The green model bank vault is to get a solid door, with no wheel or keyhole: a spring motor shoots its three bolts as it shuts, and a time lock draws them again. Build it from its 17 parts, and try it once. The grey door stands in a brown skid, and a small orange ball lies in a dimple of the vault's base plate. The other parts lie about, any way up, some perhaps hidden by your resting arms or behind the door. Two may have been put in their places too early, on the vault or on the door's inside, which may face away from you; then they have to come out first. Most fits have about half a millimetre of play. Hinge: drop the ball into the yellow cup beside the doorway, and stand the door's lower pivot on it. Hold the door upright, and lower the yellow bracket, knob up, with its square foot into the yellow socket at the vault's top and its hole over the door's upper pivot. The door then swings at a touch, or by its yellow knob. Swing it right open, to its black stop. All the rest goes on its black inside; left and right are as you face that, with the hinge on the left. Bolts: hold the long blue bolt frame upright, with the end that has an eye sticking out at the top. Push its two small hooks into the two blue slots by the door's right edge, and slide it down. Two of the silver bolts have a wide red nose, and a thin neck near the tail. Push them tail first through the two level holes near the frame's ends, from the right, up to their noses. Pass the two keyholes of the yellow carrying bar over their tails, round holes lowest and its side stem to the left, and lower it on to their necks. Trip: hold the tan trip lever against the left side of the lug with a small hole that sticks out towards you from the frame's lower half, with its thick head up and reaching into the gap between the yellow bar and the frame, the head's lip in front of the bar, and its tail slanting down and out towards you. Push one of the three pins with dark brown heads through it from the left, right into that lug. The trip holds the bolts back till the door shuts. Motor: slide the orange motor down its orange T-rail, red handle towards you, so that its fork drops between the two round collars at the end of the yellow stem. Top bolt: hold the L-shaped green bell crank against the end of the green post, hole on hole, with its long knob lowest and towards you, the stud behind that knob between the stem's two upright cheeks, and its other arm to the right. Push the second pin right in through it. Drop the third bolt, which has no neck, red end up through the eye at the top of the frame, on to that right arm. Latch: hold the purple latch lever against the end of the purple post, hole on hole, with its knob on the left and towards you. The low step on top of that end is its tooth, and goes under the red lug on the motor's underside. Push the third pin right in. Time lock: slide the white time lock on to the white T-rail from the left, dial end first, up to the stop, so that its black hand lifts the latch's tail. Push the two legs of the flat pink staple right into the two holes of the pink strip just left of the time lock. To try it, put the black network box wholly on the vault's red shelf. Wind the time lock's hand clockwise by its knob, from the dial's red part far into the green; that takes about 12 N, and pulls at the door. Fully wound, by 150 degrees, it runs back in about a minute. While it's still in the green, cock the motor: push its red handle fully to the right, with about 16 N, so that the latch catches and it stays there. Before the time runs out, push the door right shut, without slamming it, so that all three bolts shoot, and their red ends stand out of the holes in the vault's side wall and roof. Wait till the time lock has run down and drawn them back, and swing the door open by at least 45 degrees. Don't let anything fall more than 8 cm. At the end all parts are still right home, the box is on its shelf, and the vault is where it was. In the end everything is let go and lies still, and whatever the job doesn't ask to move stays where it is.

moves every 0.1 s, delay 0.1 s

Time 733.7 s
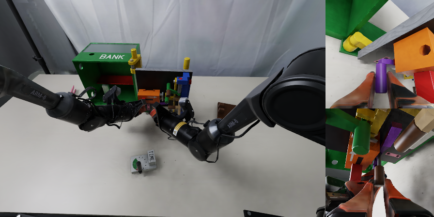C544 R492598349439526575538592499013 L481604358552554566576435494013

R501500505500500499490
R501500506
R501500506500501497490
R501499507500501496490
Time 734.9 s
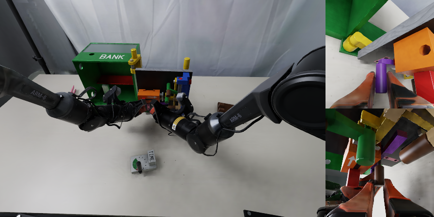C544 R492598351441532574546589499013 L481604358552555566576435494013

R499499504
R499499504
R499499504
R499499503
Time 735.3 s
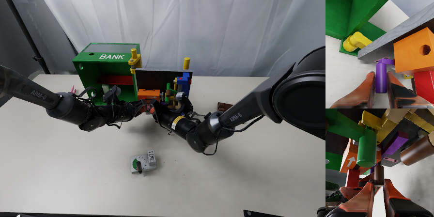C544 R492598352441533574548588499013 L481604358552555566576435494013

R499499503
R499499503
R499499503
R499499502
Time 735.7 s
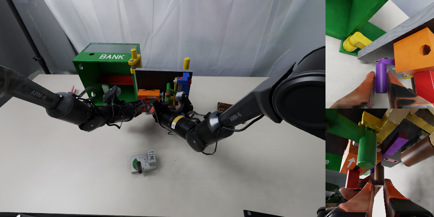C544 R492598352441533574548588498013 L481604358552554566576435494013

R499499502
R499499502
R499499502
hold
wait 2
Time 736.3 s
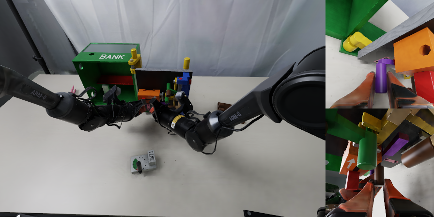C544 R492598352442534574548588498013 L481604358552554566576435494013

hold
hold
hold
hold
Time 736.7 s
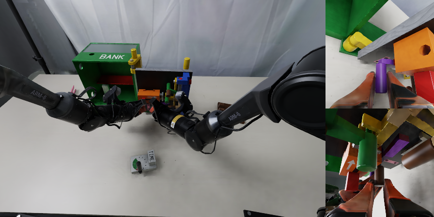C544 R492598353442533574548588498013 L481604358552554566576435494013

hold
R501500502
R502500504
R502500506
R503499507
R503499508
R503498509
R503497511
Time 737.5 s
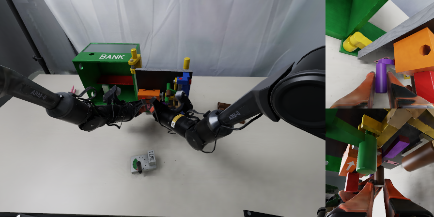C544 R492598353441533574548588498013 L481604358552554566576435494013

R503497512500502502490
R504495513501502502490
R504493513502502503490
R504495511501502502490
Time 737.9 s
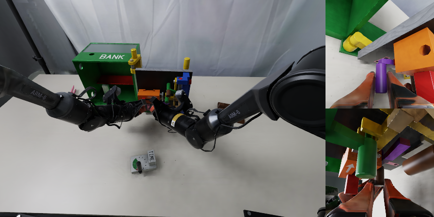C544 R492598354441534574548588498013 L481604358552554566576435494013

R505498509
R504497509
R504495509
R502497506
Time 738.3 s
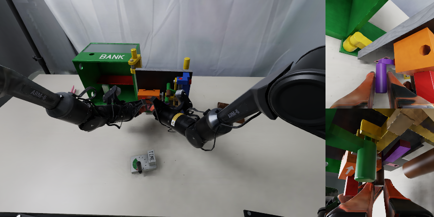C544 R492599355441533574548588498013 L481604358552554566576435494013

R501498503500500500490
R501498503
R501498503
R501498503
R501498503
R501498503
R501499503
R501498503
R501498503
R501499503
R501498503
R501498503
R501499503
R501498503
R501498503
R501498503 L500500500500500500514
R501498503 L500500500500500500510
R501499503 L500500500500500500507
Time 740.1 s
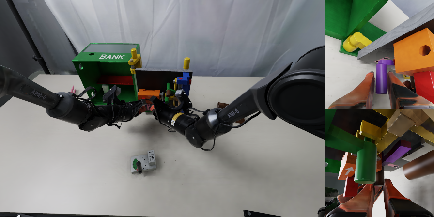C544 R492599355441533574548588498013 L481603359552554566575434494023

R501499503
R501498503 L501502499
R501498503 L501502499
R501499503 L501502499
R501499503 L501502499
R501498503 L501502499
R501498503 L501502499
R501498503 L501502499
R502499503
R501498503
R501498503
R501499503
R502498503
R501498503
R501498503
R501498503
R501498503
R502498503
R502498503
R501498503 L497498496
R502498503 L494495493
R501498503 L492493490
R501498503 L492491488
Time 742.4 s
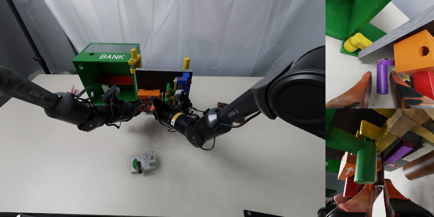C544 R492599355441534574548588498013 L480602357552554566575434495023

R502498503 L490491487
R502498503 L488491487
R501498503 L485488482
R502498503 L482485478
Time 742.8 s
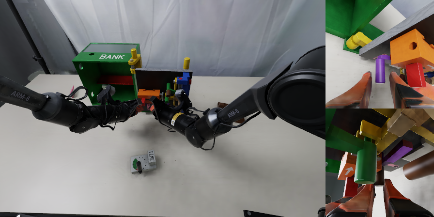C544 R492599355441534574548588498013 L478599354552553566575434495023

R502498503 L486489483
R502498503 L491495491
R502498503 L496499496
R502498503 L497500497
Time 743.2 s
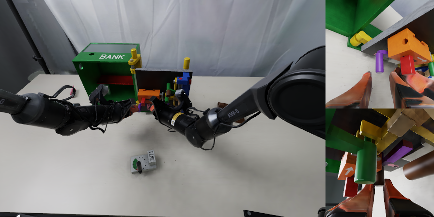C544 R492599355441534574548588498013 L475596350553553566574433494023

R502498503 L497500497
R502498503 L497500497
R501498503 L497500497
R501498502 L497500497
R501498502 L497500498
R501498502 L498501499
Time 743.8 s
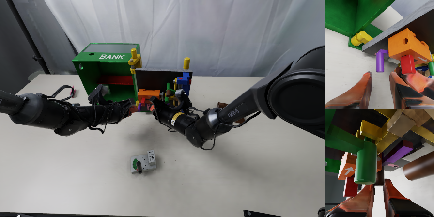C544 R492599355441534573548588498013 L474596350552554566575434495023

R501499502
R501498502
R501498502
R503498504500502501490
R504497506
R504495507501502502490
R505493509502503503490
R505494508501503502490
R505496507500503502490
R505495508501503502490
R505494508501503502490
R503496506
R502498503500501501490
R501499502
R501499502
R501499502
R501499502
R501499502
R501499502
R501499502
R501499502
R501499502
R501499502
R501499502
R501499502
R501499502
R501499502
R501499502
R501499502500501500514
R501499502500501500510
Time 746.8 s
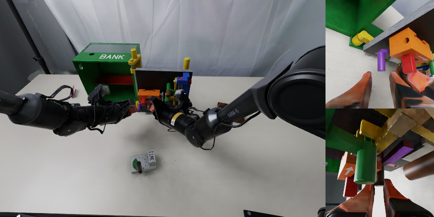C544 R492599355441534574548588498015 L474596350552554566575434494023

R501499502500500500507
R500501498
R500501498
R500502498
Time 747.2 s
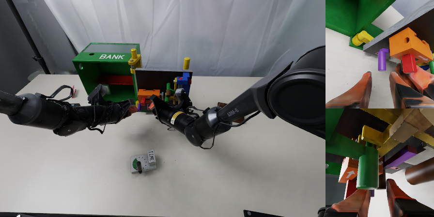C544 R492598356442533574547588498023 L474596350552554566575434494023

R500501498
R500501498
R500502498
R500501498
R500501498
R500502498
R500502498
R500501498
R500501498
R500501498
R500502498
R500501498
R500501498
R500501498
R500501498
R500501498 L496491498505504503540
R500501498 L492483496511509506540
R506499491 L490477493516512508540
R512496485 L492474492518513508540
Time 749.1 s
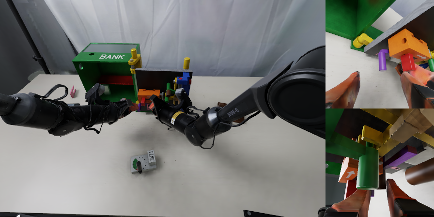C544 R492598356442533574547588498023 L471593348554552567578439484070

R516490474501498496540 L492474490519513507530
R517488465503495492540 L492474489519513507514
R509489468506492486540 L493476486519513508500
R500494473508489481540 L494477485518512508500
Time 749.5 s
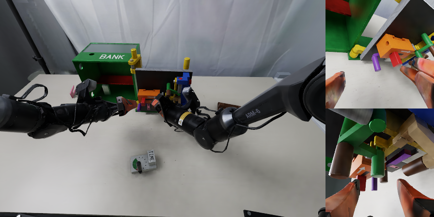C544 R498591350442532575551586502068 L468585345559543568579452462099

R494499477508487478531 L495478483518512509500
R492502477508486477515 L495479483518512509500
R492504477508485477500 L496480481518512509500
R492504478508485477500 L496481480518512509500
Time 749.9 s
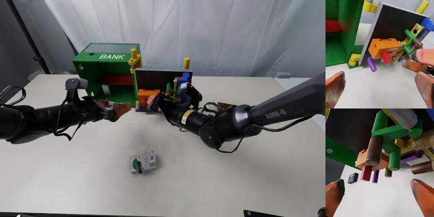C544 R498589347441537572567572517099 L466579340564536568577470443099

R492505479509485478500 L497483478518512509500
R491505479509485478500 L498484477518512509500
R491504480509485478500 L499486476518512509500
R491504480509484478500 L499487475518512509500
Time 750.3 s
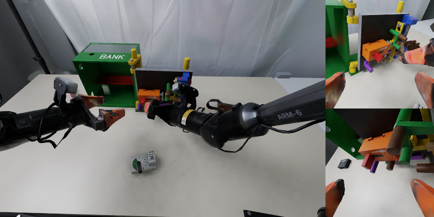C544 R497589343440543568576556531099 L464575333569531566571488431099

R492504481509484479500 L500491482513508506500
R492505481509484479500 L501494491507505502500
R492505481509484479500 L501496497
R493506481509483479500 L501497499
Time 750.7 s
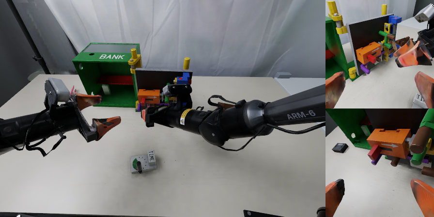C544 R495589339441550563580533550099 L464572328573527563565502424099

R493506481509483479500 L501498500
R494507481509483479500 L501498500
R494507481509483480500 L501498500
R494507482509483480500 L501498500
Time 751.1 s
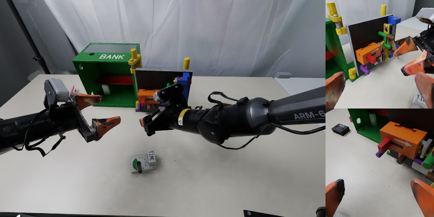C544 R495590336442556559576511565099 L464572328573527563565502424099

R495508482508483480500 L501498500
R495508482508482480500 L501498500
R496508482508482480500
R496508482508482481500
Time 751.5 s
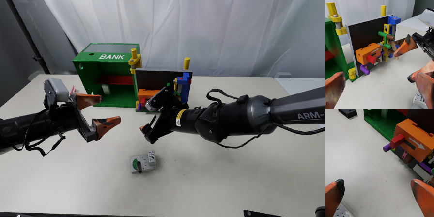C544 R494591333444562555564490576099 L464572328573527563565502424099

R496506485506486486500
R496506486505487487500
R496506485506485485500
R497506486504488488500
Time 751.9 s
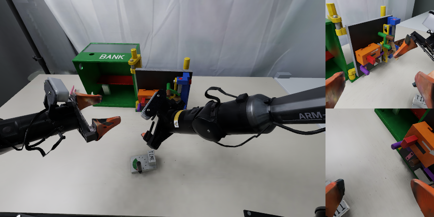C544 R494592331446567551551477583099 L464572328573527563565502424099

R497507485505486486500
R497507485506485485500
R498506487505488488500
R498505489503492492500
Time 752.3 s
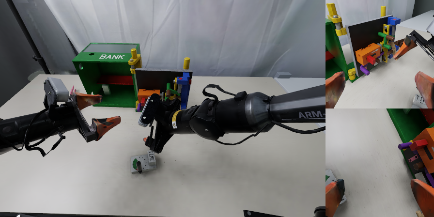C544 R493593329448571549535466587099 L464572328573527563565502424099

R498504490501495496500
R497503491500497497500
R498503491499498498500
R498503491
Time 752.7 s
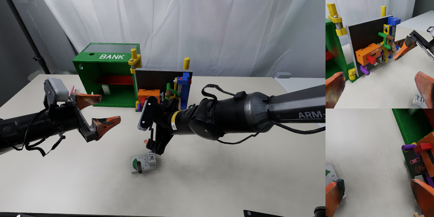C544 R493594329449571548532464588099 L464572328573527563565502424099

R498504491
R498503491
R498503491
R498503492
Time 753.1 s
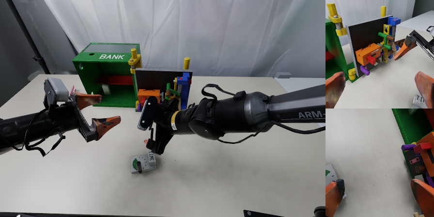C544 R493594329449571548533464587099 L464572328573527563565502424099

R498503492
R498503492
R498503491
R498505489502492493500
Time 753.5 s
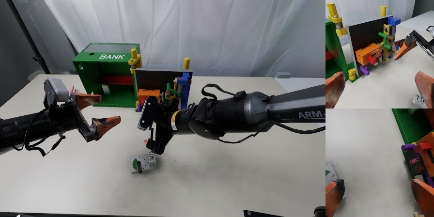C544 R493594329449571548533464587099 L464572328573527563565502424099

R498507486504487488500
R498508484506483484500
R498509484506481482500
R499510484506481482500
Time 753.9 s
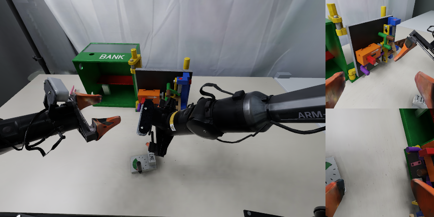C544 R493594327452574546515455588099 L464572328573527563565502424099

R499510484505480482500
R499511483505481482500
R499512483505480481500
R500514483504481482500
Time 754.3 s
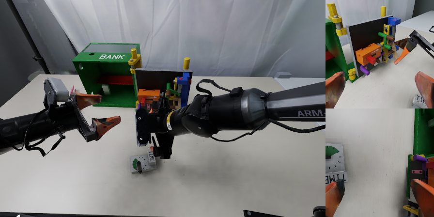C544 R493595325455578543493449586099 L464572328573527563565502424099

R501514484504479481500
R501514484504479481500
R501513484504479481500
R501513484503480482500
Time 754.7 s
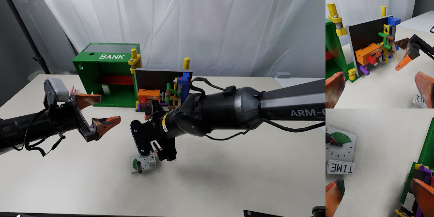C544 R493596323462584539464448577099 L464572328573527563565502424099

R501513484503479482500
R501512485504478482500
R502512485503478482500
R502512485503478482500
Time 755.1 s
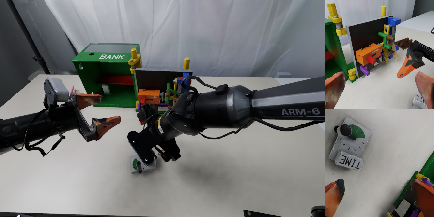C544 R492598320467587536441452564099 L464572328573527563565502424099

R502512485503478482500
R502511484503478482500
R503511485502478482500
R503511485502478482500
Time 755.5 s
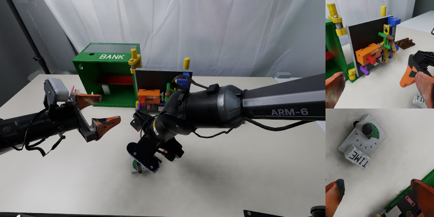C544 R492599318474591533421460547099 L464572328573527563565502424099

R503510485502478482500
R503510485502478482500
R504510486501477482500
R504509486501477482500
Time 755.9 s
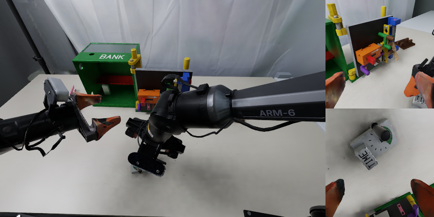C544 R492600316480593531408472527099 L464572328573527563565502424099

R504509486501477482500
R503508485500477482500
R504508486500477482500
R504508486500477482500
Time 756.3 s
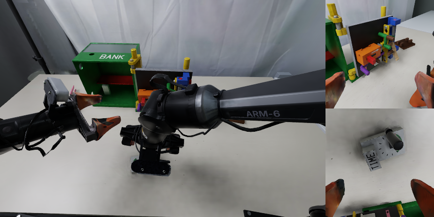C544 R491600314487595528401486503099 L464572328573527563565502424099

R504508486500477482500
R504507488500484487500
R505507490499490491500
R505507491499495494500
